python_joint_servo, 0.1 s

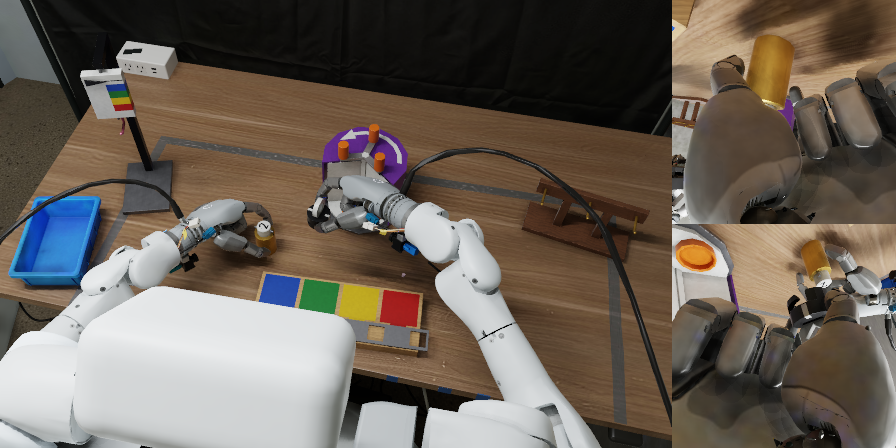R joints -44 -31 -28 -111 -24 -7 35, 508 41 157, -12 70 -71, -99 -16 0, 40, tips -23 -132 245, -20 -184 246, -3 -139 141, 17 -141 135, 35 -148 125. L joints 62 41 15 -95 25 -7 -9, 523 167 30, 10 -55 -83, 99 16 1, 60, tips -67 131 225, -66 202 226, -30 149 127, -9 151 124, 10 157 116. Camera -168 -104 1093, 58 10 -81, 17 -98 0
right.servo_j([-0.769, -0.546, -0.481, -1.941, -0.417, -0.122, 0.608])
right.gripper.move(0.040)
right.move_thumb(-0.023, -0.132, 0.245)
right.move_index(-0.020, -0.184, 0.246)
right.move_middle(-0.003, -0.139, 0.141)
right.move_ring(0.017, -0.141, 0.135)
right.move_little(0.035, -0.148, 0.125)
left.servo_j([1.083, 0.710, 0.263, -1.660, 0.444, -0.125, -0.149])
left.gripper.move(0.060)
left.move_thumb(-0.067, 0.131, 0.225)
left.move_index(-0.066, 0.202, 0.226)
left.move_middle(-0.030, 0.149, 0.127)
left.move_ring(-0.009, 0.151, 0.124)
left.move_little(0.010, 0.157, 0.116)

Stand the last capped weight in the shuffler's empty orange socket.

right.gripper.move(0.000)
left.servo_j([1.163, 0.633, 0.235, -1.686, 0.429, -0.062, -0.044])
left.gripper.move(0.062)
